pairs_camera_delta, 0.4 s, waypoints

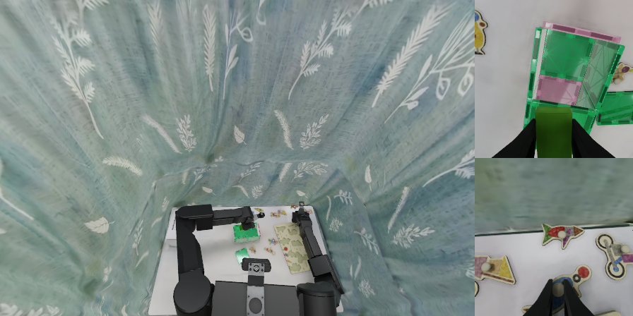R 393 364 1319, 4 -7 100, 100 5 -3, 9. L 56 405 1192, 3 63 77, 30 73 -61, 29. Camera 1300, 0 -65 -76

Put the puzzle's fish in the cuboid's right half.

R: grip=-9 | L: position x=+26 y=-2 z=-4 rotation rx=-0.1 ry=+6.4 rz=+10.1 grip=-11
